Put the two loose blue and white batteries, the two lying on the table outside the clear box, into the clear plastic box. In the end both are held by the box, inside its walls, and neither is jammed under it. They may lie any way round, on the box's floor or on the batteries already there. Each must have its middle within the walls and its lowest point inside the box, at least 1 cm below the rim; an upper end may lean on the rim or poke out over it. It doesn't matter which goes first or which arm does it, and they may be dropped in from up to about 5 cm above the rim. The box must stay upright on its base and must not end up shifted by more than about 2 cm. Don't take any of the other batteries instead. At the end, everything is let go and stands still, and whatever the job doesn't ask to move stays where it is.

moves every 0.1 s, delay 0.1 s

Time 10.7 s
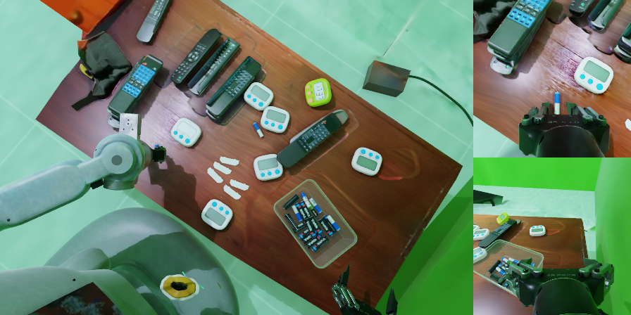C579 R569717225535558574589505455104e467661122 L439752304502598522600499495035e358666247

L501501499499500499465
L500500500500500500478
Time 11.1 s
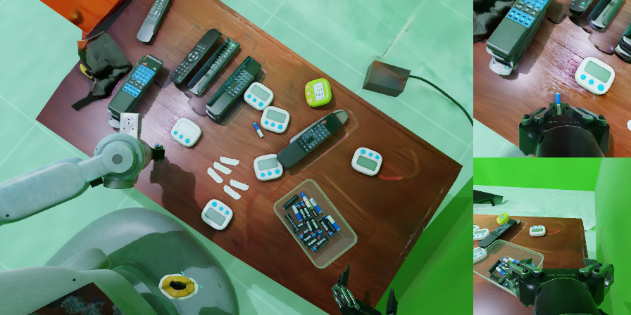C579 R569717225535558574589505455104e467661122 L439753304502598522600499495009e357666249

L500500500500500500492
L500493500
L500486500
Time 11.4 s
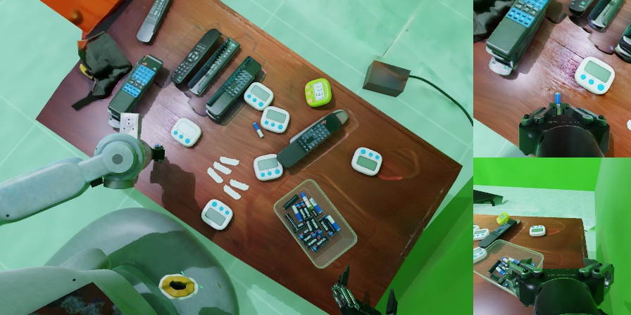C579 R569717225535558574589505455104e467661122 L439752304502598521600499495009e357666249

L501477501
L501472501e492494514
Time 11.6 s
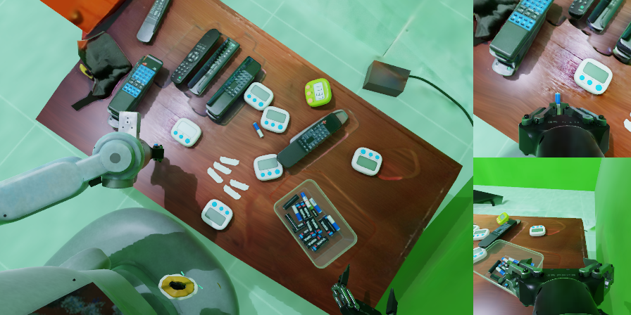C579 R569717225535558574589505455104e467661122 L439749304502598521600499495009e357665249

L501470501e490493518
L502471502
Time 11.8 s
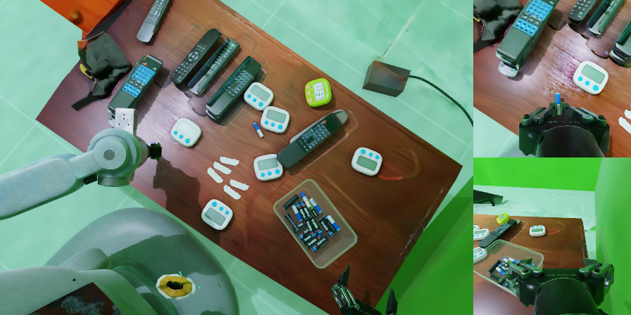C579 R569717225535558574589505455104e467661122 L439743304502598521600499495009e355664251

L503483500
L502493501
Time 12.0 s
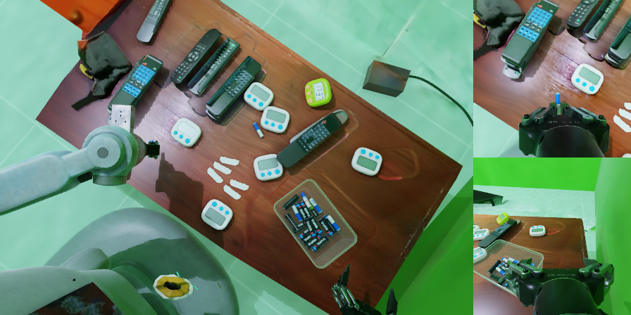C579 R569717225535558574589505455104e467661122 L439739304502598521600499495009e354664253

hold
hold
